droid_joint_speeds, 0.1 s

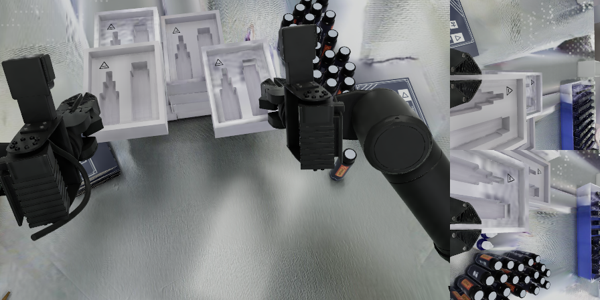R joints -38 -25 31 -109 -92 56 -74, 573 -97 228, 74 6 -67, 8 -100 0, 8. L joints -23 27 -1 -124 99 73 78, 531 236 280, 81 3 -59, 5 -100 1, 9. Camera 159 33 842, 43 -3 -90, -8 -100 0

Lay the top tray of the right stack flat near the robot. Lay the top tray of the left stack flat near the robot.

[0.74, -0.44, -0.35, -0.91, -0.27, -0.16, -0.34, 0.98, 0.85, 0.63, 0.33, -0.72, -0.24, -0.24, -1.20, 0.98]
